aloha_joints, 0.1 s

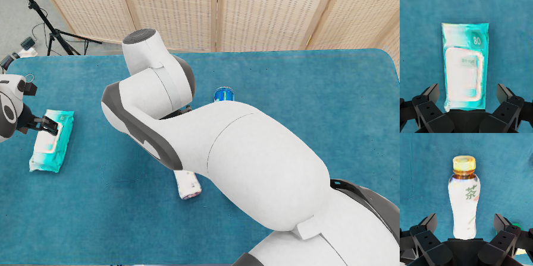R joints 25 42 12 -83 -4 103 -31, 517 112 124, -32 -14 -94, 38 -92 0, 85. L joints 17 23 9 -120 -6 142 -14, 525 514 105, 0 0 -100, -1 -100 0, 85. Camera 256 1 884, 35 5 -94, 7 -100 -3
[0.304, 0.398, 0.162, -2.087, -0.096, 2.484, -0.246, 1.00, 0.432, 0.724, 0.210, -1.441, -0.068, 1.806, -0.540, 1.00]

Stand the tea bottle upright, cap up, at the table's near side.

[0.304, 0.393, 0.161, -2.093, -0.096, 2.482, -0.245, 1.00, 0.433, 0.743, 0.206, -1.506, -0.072, 1.892, -0.534, 1.00]
